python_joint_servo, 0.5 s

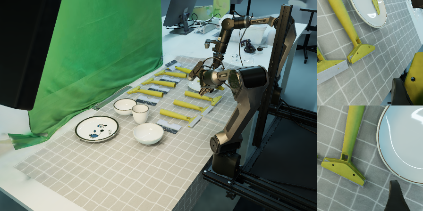R joints 2 84 -63 9 61 -25, 286 -238 151, 13 21 -97, 41 -90 -14, 38. L joints -37 68 -34 -79 32 42, 183 14 181, 22 -84 -49, -41 -54 73, 27. Camera -250 1087 746, 48 -71 -52, -83 -56 0
right.servo_j([0.028, 1.464, -1.104, 0.162, 1.071, -0.440])
right.gripper.move(0.038)
left.servo_j([-0.643, 1.190, -0.596, -1.381, 0.560, 0.739])
left.gripper.move(0.027)

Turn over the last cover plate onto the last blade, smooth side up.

right.servo_j([0.037, 1.740, -1.246, -0.092, 1.086, -0.087])
left.servo_j([-0.662, 1.279, -0.590, -1.290, 0.515, 1.070])
left.gripper.move(0.021)
